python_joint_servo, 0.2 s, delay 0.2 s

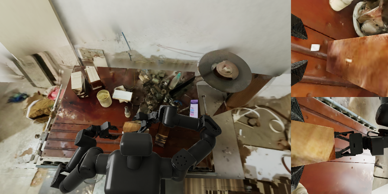R joints -73 -50 70 -136 -64 52 26, 283 58 178, -11 72 -68, 99 16 1, 79. L joints 31 39 13 -147 -7 45 -71, 273 178 46, 20 -63 -75, -95 -31 0, 46. Camera -81 -49 1307, 49 2 -87, 5 -100 1
right.servo_j([-1.276, -0.867, 1.223, -2.378, -1.119, 0.899, 0.452])
right.gripper.move(0.079)
left.servo_j([0.533, 0.688, 0.224, -2.573, -0.124, 0.786, -1.237])
left.gripper.move(0.046)

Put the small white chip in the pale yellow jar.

right.gripper.move(0.037)
left.servo_j([0.428, 0.680, 0.018, -2.496, -0.180, 0.805, -1.132])
left.gripper.move(0.040)
